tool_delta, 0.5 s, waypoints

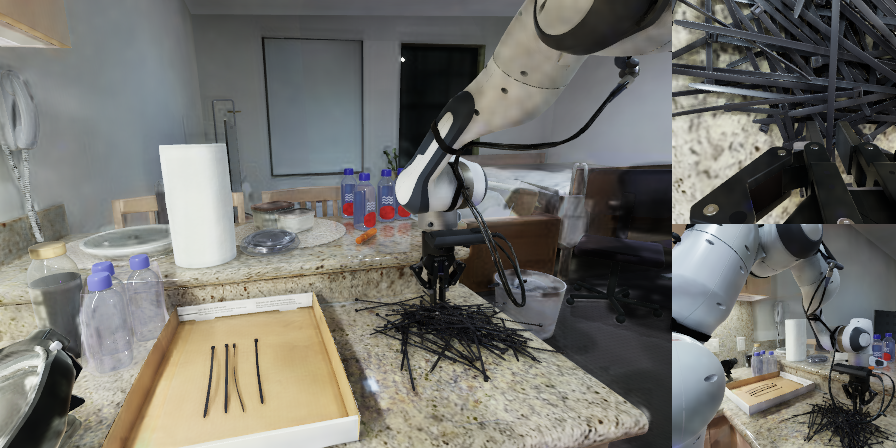R 236 377 766, 2 100 -8, -98 0 -20, 18. Camera 408, -1 24 97, 100 2 0

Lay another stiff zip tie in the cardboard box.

R502500497500500500499
